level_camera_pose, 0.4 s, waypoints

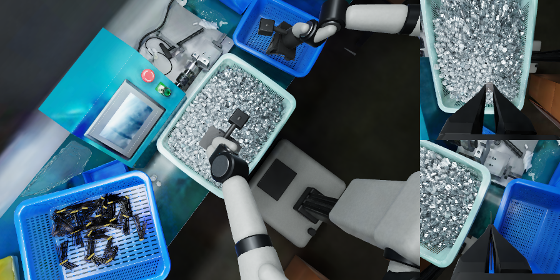R 199 831 389, -45 89 1, 19 9 98, 2. L 43 788 84, 17 96 22, 81 -1 -59, 13. Camera 1003, 0 99 11, 100 0 0
R550708347455589501519509598002 L511697271517596522581499441013

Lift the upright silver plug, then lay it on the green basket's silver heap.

R558718368479597507535501594000 L511703276508599508581499441000
